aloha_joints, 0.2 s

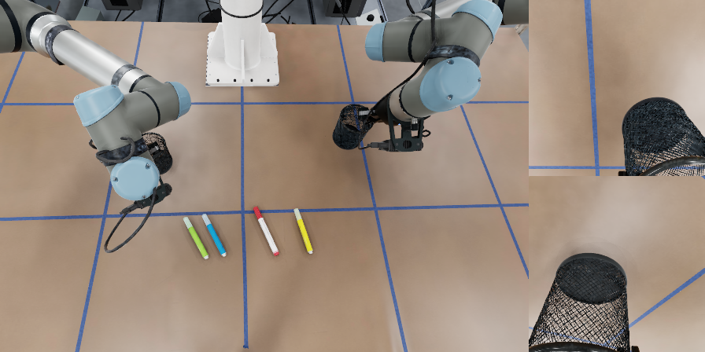R joints 46 -42 75 -140 128 -6, 465 -294 127, -59 -34 -74, 49 -87 1, 9. L joints -52 -117 -107 -54 -140 -33, 418 335 198, -42 0 -91, -1 -100 0, 10. Camera 849 -1 812, -41 7 -91, 5 100 5
[-0.909, -2.041, -1.864, -0.934, -2.449, -0.574, 0.11, 0.800, -0.725, 1.309, -2.435, 2.228, -0.113, 0.10]

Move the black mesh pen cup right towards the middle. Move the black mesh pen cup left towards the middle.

[-0.900, -2.053, -1.838, -0.962, -2.448, -0.589, 0.00, 0.802, -0.721, 1.301, -2.432, 2.229, -0.112, 0.00]
